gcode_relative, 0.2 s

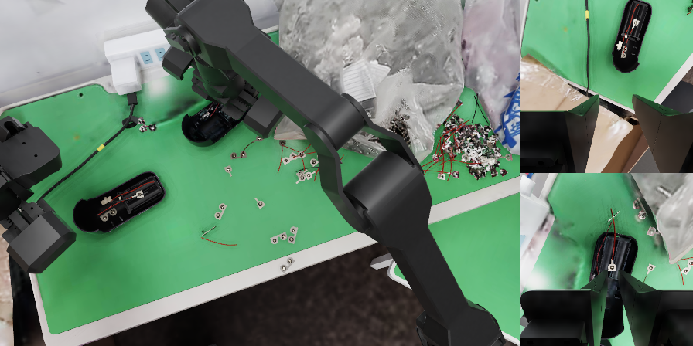R 436 -46 47, 2 -3 -100, -82 -57 0, 12. L 339 243 149, 0 1 -100, -89 -46 -1, 39. Camera 141 2 767, 23 -8 -97, -32 -95 0

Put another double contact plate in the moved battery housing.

T1 G91 G1 X0.0 Y1.1 Z22.7 A0.2 B-0.1 C0.5 S14.4
T2 G91 G1 X0.0 Y0.0 Z0.0 A0.0 B0.0 C0.0 S39.6
